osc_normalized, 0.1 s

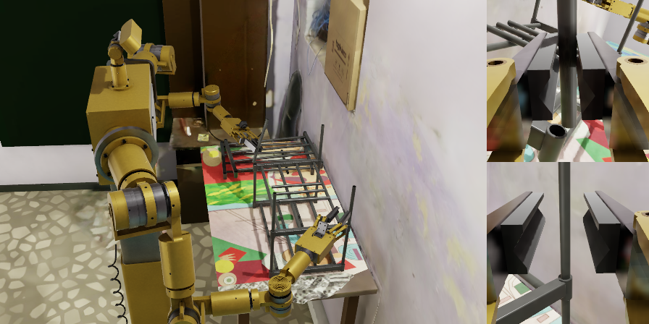R 605 -220 322, 67 74 0, 74 -67 0, 26. L 404 248 286, 37 -93 -2, -88 -35 31, 11. Camera 122 -1490 1426, 11 82 -56, 99 -13 0

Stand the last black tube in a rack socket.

[0.000, 0.000, 0.000, 0.000, 0.000, 0.000, 0.38, 0.000, 0.000, 0.000, 0.000, 0.000, 0.000, 1.00]
